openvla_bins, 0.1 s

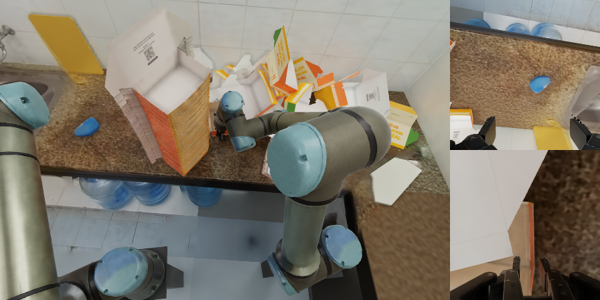R -32 -85 1053, -18 24 95, 8 97 -23, 26. L -528 -102 597, -10 2 100, -99 7 -10, 88. Camera 914, 4 -51 -86

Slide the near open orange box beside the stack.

128 128 129 128 128 128 75 128 128 128 128 128 128 255
